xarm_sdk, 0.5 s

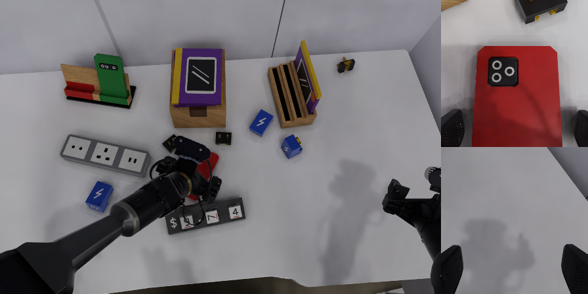R 230 -402 185, 64 -27 -72, -39 -92 0, 79. L 351 3 14, 45 -24 -86, -49 -87 -1, 86. Camera 100 -34 799, 37 -3 -93, -7 -100 0
right.set_servo_cartesian([229.5, -401.8, 184.9, -179.9, -44.0, -23.2])
right.set_gripper_position(675)
left.set_servo_cartesian([351.3, 3.4, 13.7, -179.7, -30.6, -29.3])
left.set_gripper_position(738)

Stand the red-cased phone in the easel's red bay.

right.set_servo_cartesian([229.5, -402.0, 185.2, -180.1, -44.0, -23.1])
right.set_gripper_position(682)
left.set_servo_cartesian([340.7, 13.2, 57.2, -179.1, -20.0, -29.0])
left.set_gripper_position(741)
